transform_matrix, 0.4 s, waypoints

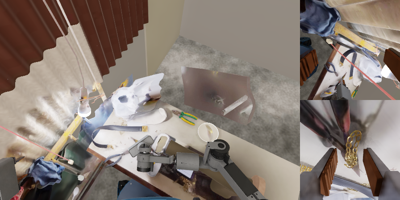R 385 48 25, 34 15 -93, -54 84 -7, 26. L 219 493 362, 55 -3 -84, 84 6 55, 68. Camera 70 -23 1198, 45 0 -89, -4 -100 -2
right matrix: -0.766 -0.545 0.341 0.385 -0.529 0.836 0.148 0.048 -0.365 -0.067 -0.928 0.025; gripper: 0.026
left matrix: -0.036 0.836 0.547 0.219 0.998 0.062 -0.030 0.493 -0.059 0.545 -0.836 0.362; gripper: 0.068

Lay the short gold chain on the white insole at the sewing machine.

right matrix: -0.764 -0.546 0.345 0.385 -0.531 0.835 0.146 0.047 -0.368 -0.071 -0.927 0.023; gripper: 0.014
